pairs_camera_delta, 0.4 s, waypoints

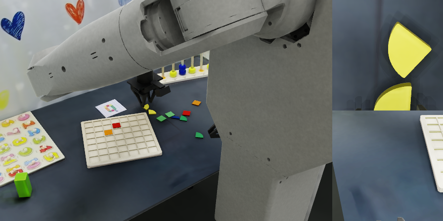R 127 60 1054, -91 42 -1, -26 -55 79, 10. L -69 -31 1345, 1 81 59, -74 40 -53, 34. Camera 779, 0 -81 -58

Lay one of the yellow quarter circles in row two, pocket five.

R: position x=+0 y=+0 z=+0 grip=+1 | L: position x=+1 y=+4 z=+1 rotation rx=+0.1 ry=+0.4 rz=+0.0 grip=+1
